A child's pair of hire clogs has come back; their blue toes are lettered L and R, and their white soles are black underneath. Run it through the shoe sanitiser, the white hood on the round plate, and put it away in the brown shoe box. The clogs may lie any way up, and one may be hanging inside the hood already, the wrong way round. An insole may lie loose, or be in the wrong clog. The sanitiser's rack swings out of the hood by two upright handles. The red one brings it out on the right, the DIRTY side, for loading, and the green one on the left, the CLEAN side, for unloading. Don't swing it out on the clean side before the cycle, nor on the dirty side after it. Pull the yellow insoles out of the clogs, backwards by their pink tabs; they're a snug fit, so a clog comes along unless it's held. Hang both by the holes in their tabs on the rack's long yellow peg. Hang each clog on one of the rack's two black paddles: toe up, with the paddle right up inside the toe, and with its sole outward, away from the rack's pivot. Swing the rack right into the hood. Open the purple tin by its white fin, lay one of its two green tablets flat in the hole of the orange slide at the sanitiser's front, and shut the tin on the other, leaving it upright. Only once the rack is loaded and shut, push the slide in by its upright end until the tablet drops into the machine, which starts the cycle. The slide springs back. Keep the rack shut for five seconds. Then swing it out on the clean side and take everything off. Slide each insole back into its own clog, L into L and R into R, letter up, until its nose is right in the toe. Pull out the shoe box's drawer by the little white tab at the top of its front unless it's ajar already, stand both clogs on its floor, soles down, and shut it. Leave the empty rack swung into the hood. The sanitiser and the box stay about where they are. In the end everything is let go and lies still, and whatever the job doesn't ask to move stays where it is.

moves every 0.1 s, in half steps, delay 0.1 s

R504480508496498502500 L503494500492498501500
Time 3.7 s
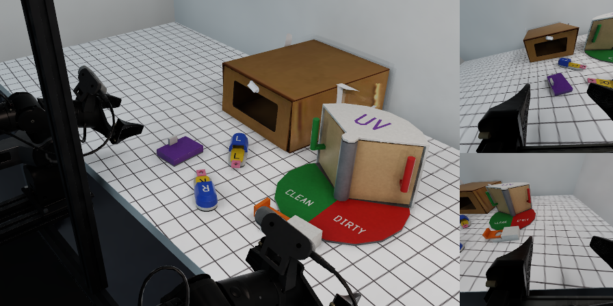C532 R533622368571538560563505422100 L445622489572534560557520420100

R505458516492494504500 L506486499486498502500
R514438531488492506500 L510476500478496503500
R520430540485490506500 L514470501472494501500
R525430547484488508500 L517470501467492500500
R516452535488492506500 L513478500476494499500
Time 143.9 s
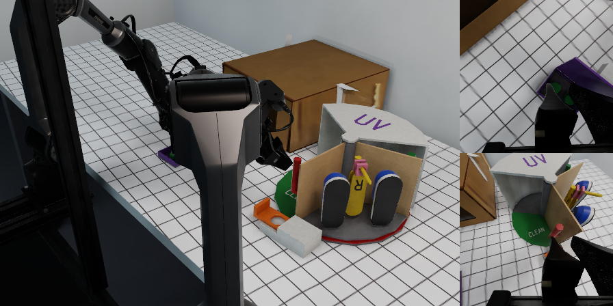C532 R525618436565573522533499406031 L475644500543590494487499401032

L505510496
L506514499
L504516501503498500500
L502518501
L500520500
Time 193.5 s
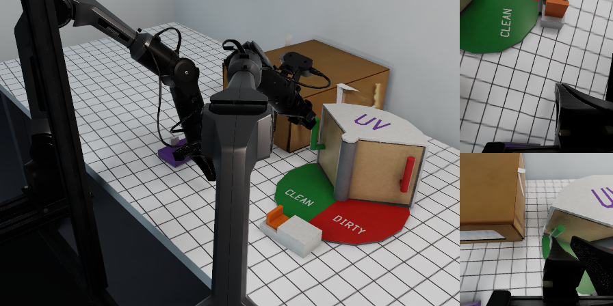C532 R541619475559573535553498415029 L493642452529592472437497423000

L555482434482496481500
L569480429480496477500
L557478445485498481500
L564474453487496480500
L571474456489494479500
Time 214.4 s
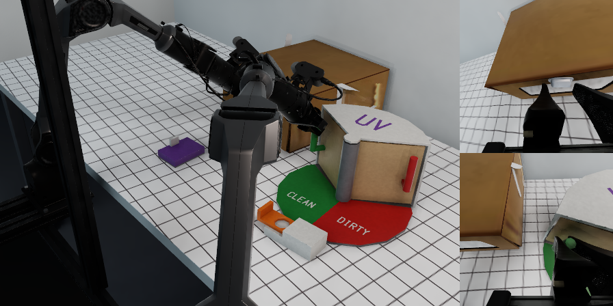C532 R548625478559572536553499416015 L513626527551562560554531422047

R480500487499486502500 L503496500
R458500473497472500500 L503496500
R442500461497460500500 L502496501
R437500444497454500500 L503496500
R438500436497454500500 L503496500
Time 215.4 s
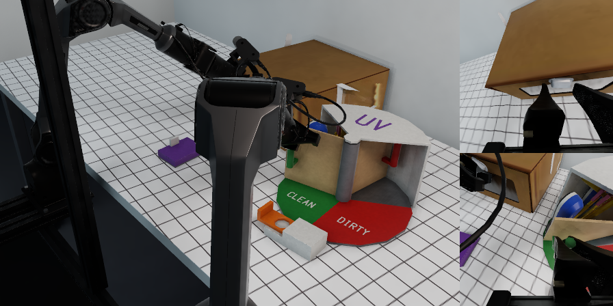C532 R532625460532574559588500453015 L513626527551562560554531422047

R490494444500470500500
R492494454500476500500
R496494459501478498500
R498494463500480500500
R499492464501480498500
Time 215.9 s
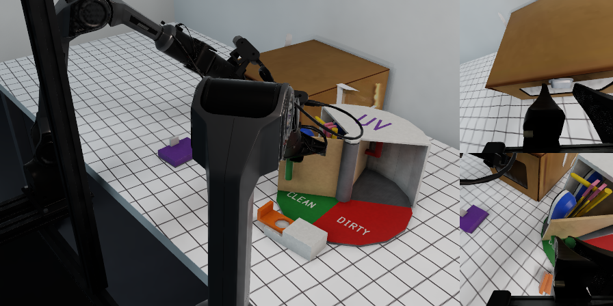C532 R530625450519575563596500471014 L513625527551561560554531422047

R501492466503480500500
R501492466503480500500
R504492465502480501500
R505492461502480501500
R510492454500476500500
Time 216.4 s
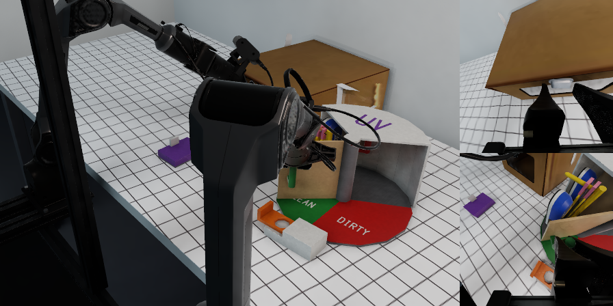C532 R531625444510575565599500485014 L513625527551561560554531422047

R515492451502474501500
R524492445502468501500
R532490439502464501500
R539490442502462501500
R542488449503466502500
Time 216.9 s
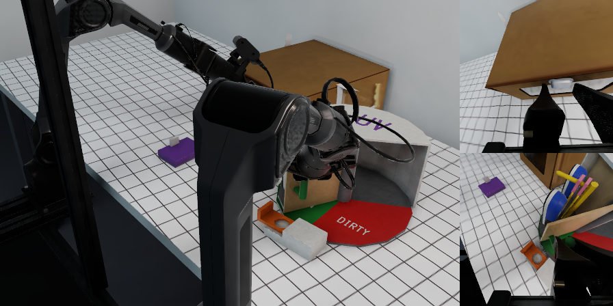C532 R536625433495576565600500508015 L513625527551561560554531422047

R536488462503470502500
R525488477503482502500
R523488483503488502500
R525488484503490502500
R528488483503490502500
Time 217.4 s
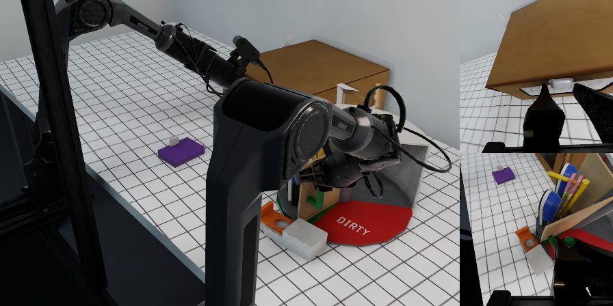C532 R542625427483576563597500526015 L513625527551561560554531422047

R527488485503492502500
R525488487503494502500
R523488490
R523488490502498504500
R526488489502498504500
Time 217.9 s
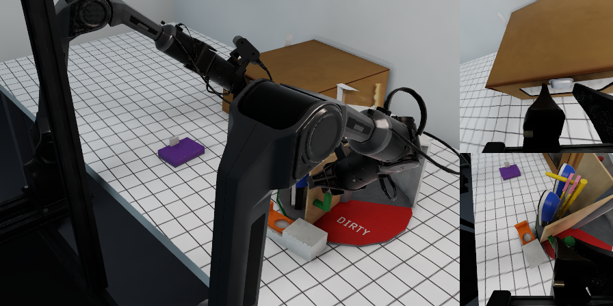C532 R545625425477575562594500535015 L513625527551561560554531422047

R524488491
R520488493
R516488495502508504500
R515488497502508504500
R515488497502508504500
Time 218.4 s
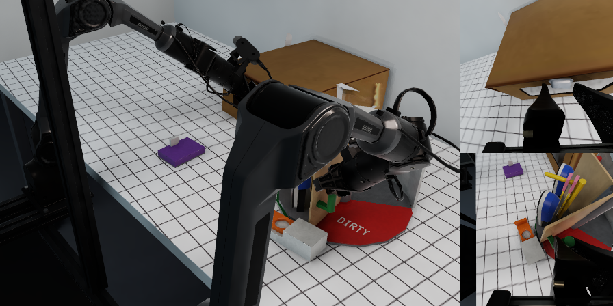C532 R546625424474575561592500539015 L513625527551561560554531422047

R512488497500508503500
R510488497500508503500
R508488499502508504500
R508488499502508504500
R508488499502508504500
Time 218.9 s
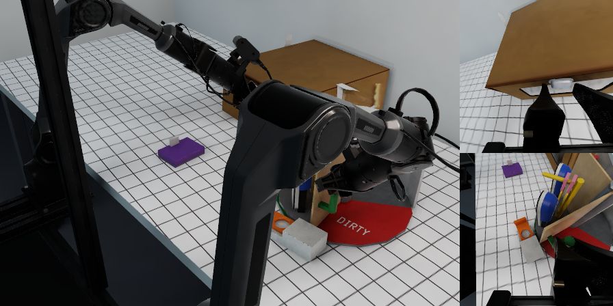C532 R547625424475575561592500538015 L513625527551561560554531422047

R508488499502508504500
R507488500502508504500
R507488500502506504500
R506490499502506504500
R506490499503506502500
R506490499503506502500
R504490501503506502500
R504490501502506504500
R504490501503506502500
R504490501503506502500
R504490501500506503500
R504490501503506502515 L500500500500500500460
R504490501503506502515 L500500500500500500460
R499490502502502501508 L499500502500500500468
R492494507 L500500500500500500469
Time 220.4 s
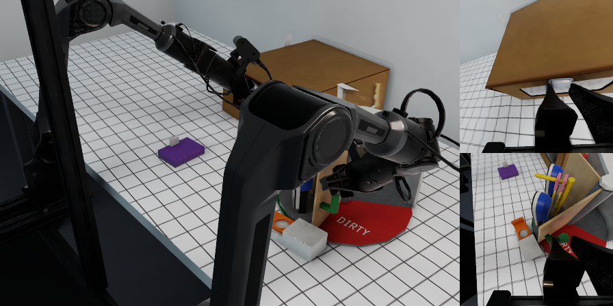C532 R549624423477575562594502534029 L513625527551561560554532422032

R490496507 L500500500500500500469
R488498506 L500500500500500500469
R488498506503494500500
R488498506503494500500
R488490506501494498500
R488480506501494498500
R488464506503494500500
R488454506503494500500
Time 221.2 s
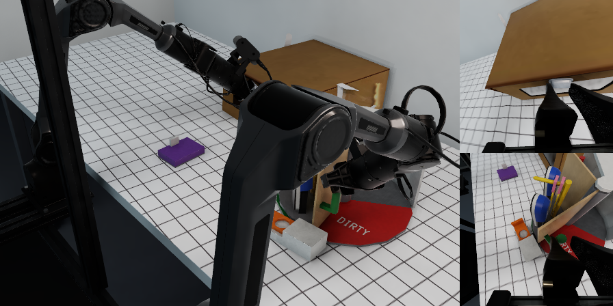C532 R550622423477575562594502533029 L513625527551561560554532422032

R488464506
R489468502
R488474499
R488474496
R485478496500494500500
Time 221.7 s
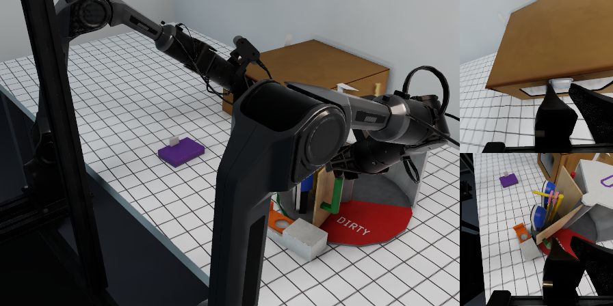C532 R550615424477574563595501532029 L513625527551561560554532422032

R486486499500494500500
R487488498500494500500
R489488494500494500500
R489486492501494498500
R489486492501494498500
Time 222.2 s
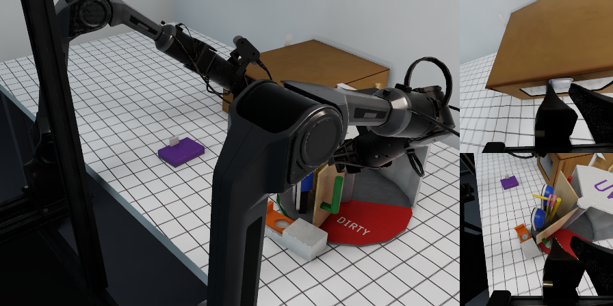C532 R551611422478574563595501532029 L513625527551561560554532422032

R486492495500492500500
R486498499500492500500
R486500502500494500500
R486500502500494500500
R486500502500494500500
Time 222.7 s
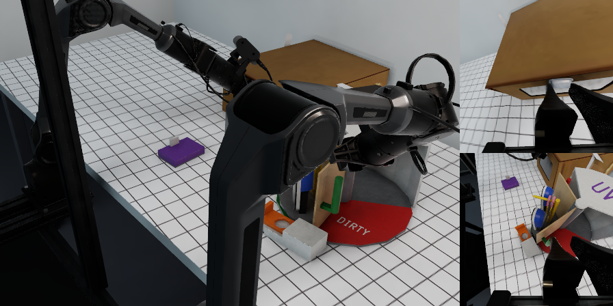C532 R551610421478574563595501532029 L513625527551561560554532422032

R486500502500494500500
R486500502500494500500
R486502502500492500500
R486502502500492500500
R486500502500492500500
R486502502500492500500
R486502502500494500500
R487502500500494500500
R489502502500494500500
R478496506492496497500 L495500496
R469488511486500495500 L489500494
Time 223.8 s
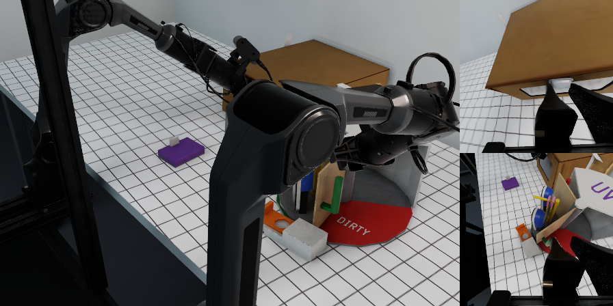C532 R551609421478575563595501532029 L513625527551561560554532422032

R459482537480508490507 L478500486
R453480562478514486507 L467498477
R464486553484510488500 L472498481
R471496558489512492508 L469498479
R474504568490512493507 L464498475
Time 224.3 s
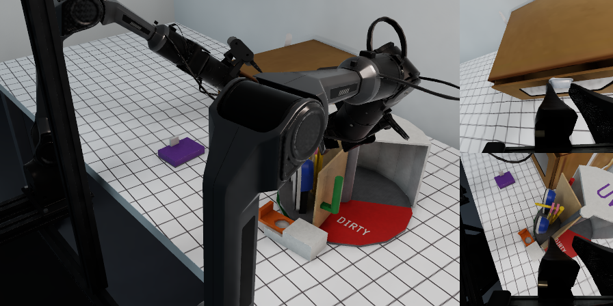C532 R545606428487583554597500524038 L510625524551561560553532422032

R470510583491516496500 L459500471
R466520587491516498505 L459500469
R468528589490518500505 L459500469
R468530589490518500500 L459498469
R473526565493512500500 L470498477
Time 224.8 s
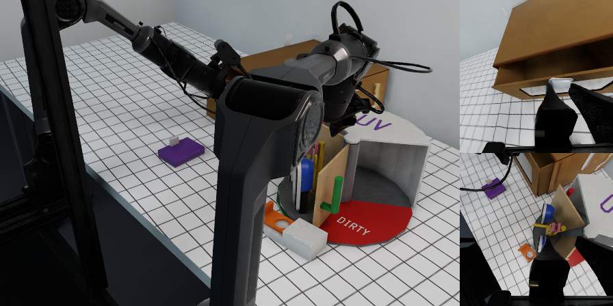C532 R540607444495587549599500511047 L502625519551562560554532422032

R477536560493512500500 L462498474
R479546564492514501500 L454498468
R479544557493512502500 L459498471
R480542543496506499500 L454498468
R483536529 L453498466
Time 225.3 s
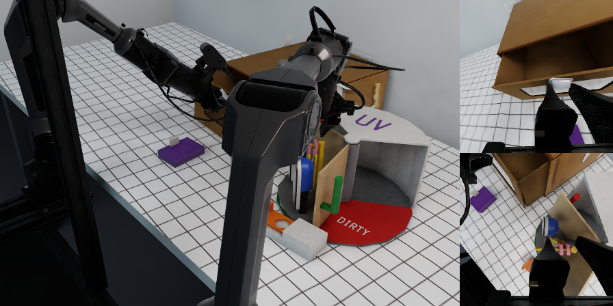C532 R538614455500590544600502497047 L494625513551562560553532422032

R487524523 L462498471
R488516516500494497500 L467498475
R486510512501494498500 L468498476
R484508511501492498500 L470496477
R484508511501492498500 L475496481
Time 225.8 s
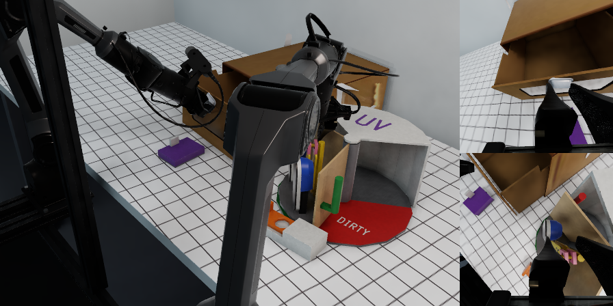C532 R538617458501590543600502495047 L486625508551562560554531422032

R486508509500492497500 L479496484
R486508509500494497500 L481496485
R484508508500494497500 L482496487
R484508508500492497500 L484496488
R483508509500492497500 L484496488
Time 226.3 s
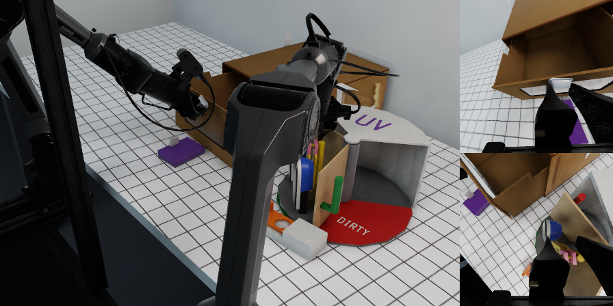C532 R538617458501590543600502495047 L482625505551562560554531422032

R483508509500492497500 L487494490
R483508509501492498500 L492494494
R484508508501492498500 L495494496
R483508509500492497500 L497496498
R484508508500492497500 L497496498
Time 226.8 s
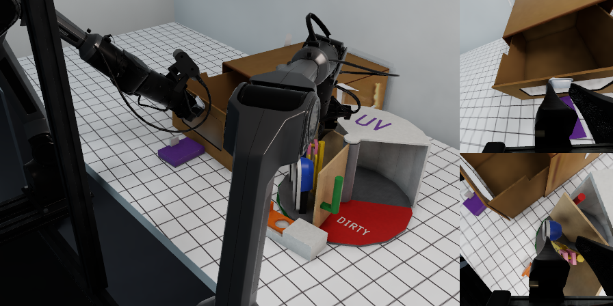C532 R538617458501590544600501495047 L481625504551562560554531422032

R484508508500492497500 L498496499
R481508508500492497500 L498496499
R483508509500492497500 L498496499
R484508508500492497500 L498496499
R484508508501492498500 L498496499
R484508508501492498500 L498496499
R481508508500492497500 L498496499
R482510507498492499500 L498496499
R482510507498492499500 L498496499
R482508507498492499500 L498496499
R482508507500492497500 L498496499
R482510507498492499500 L498496499
R482510507498492499500 L498496499
R482510507498492499500 L500496500
R482510507498492499500 L500496500
R482510507498492499500 L502496501
R486508505500494497500 L502496501
R489504504 L502496501
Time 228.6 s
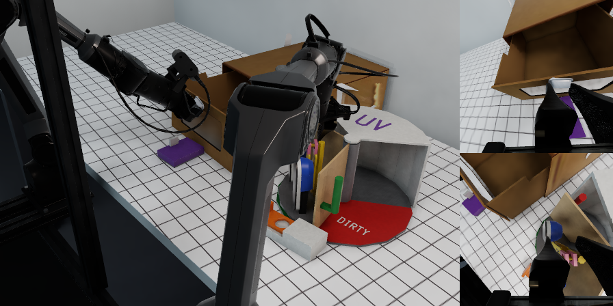C532 R537618458501590543600502495047 L480625504551562560554531422032

R496502502 L502496501
L500496503
L500496503
L502496501
R500506503502500497500 L502496501
R498508506504502495500 L502496501
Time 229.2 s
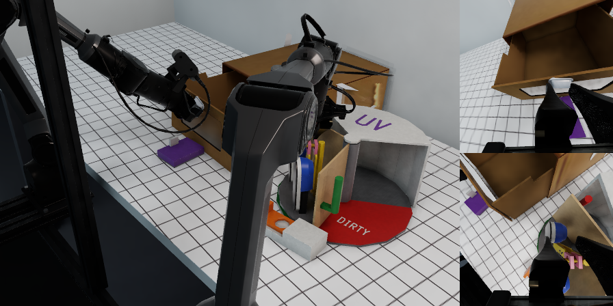C532 R536618459500590544600501497047 L480625504551562560554531422032

R498512513505504494500 L500496503
R497510518508508493500 L500496503
R497514518506506495500
R498520516505506496500
R499522514
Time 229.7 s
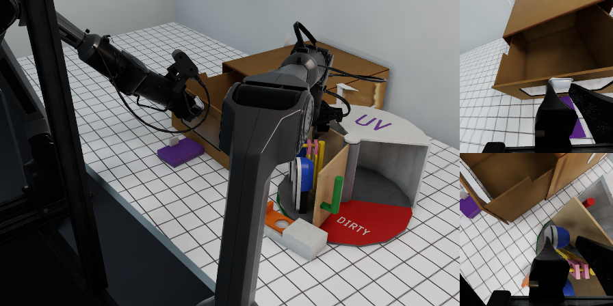C532 R536620461505588547600497495047 L480625504551562560554531422032

R502526514
R502524511
R501520508
R501510506
R499504504
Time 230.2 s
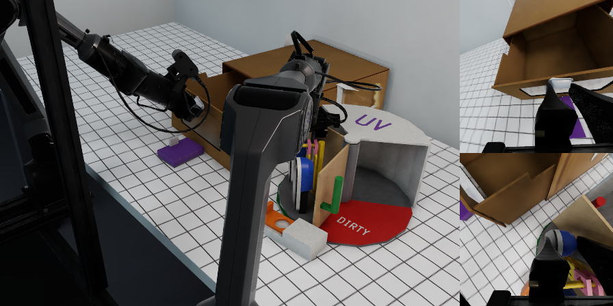C532 R536625464506588547600496494047 L480625504551561560554531422032

R498502503
hold
R499502502499502502460
R499502502499502502460
R500502500499500502466
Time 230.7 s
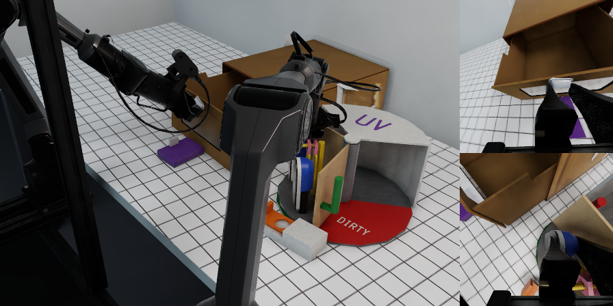C532 R536625464506588547600496494034 L480625504551561560554531422032

R500502500499500502466
R500502500499500502466
hold
hold
hold
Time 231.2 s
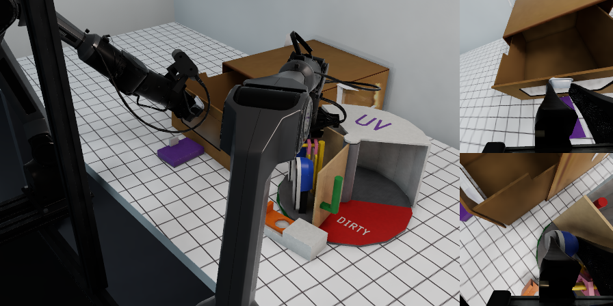C532 R536625464506588547600496494034 L480625504552561560554531422032

hold
R500494500
R500486500
R500468497
R500452497
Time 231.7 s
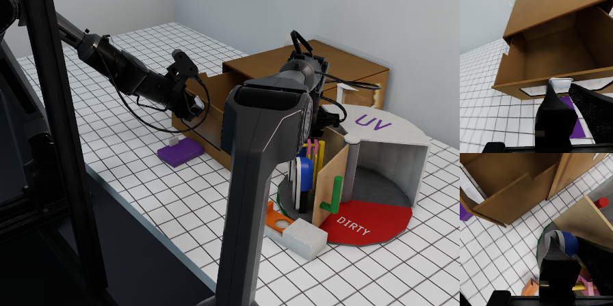C532 R536625464506589546600496495034 L480625503552561560554531422032

R501440498
R502434497
R495432496
R491432496
R475436496506504502490
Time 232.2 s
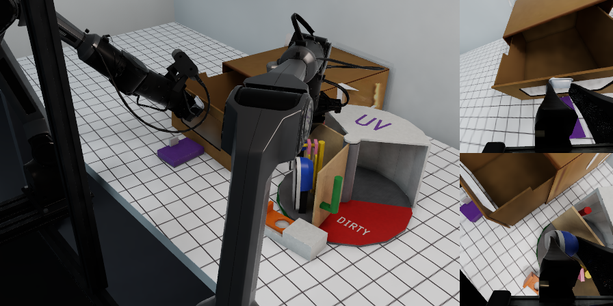C532 R535616464505589545600497495034 L480625503552561560554531422032

R460440497506506505490
R458448498509514517490
R464454501511520526490
R474458498512526534490
R482460497511530538490
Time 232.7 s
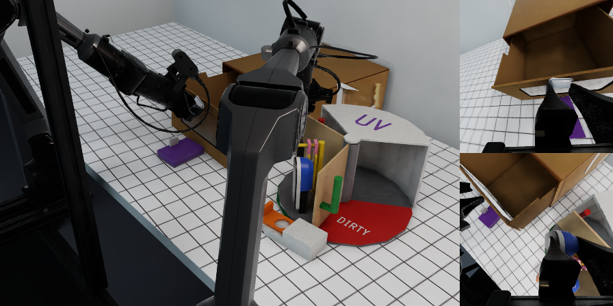C532 R529610464500588547599506487034 L480625503552561560554531422032

R490460493511532538490
R494460488509532537490
R497462485508532539490
R499464482507532540490
R502468481505532539490
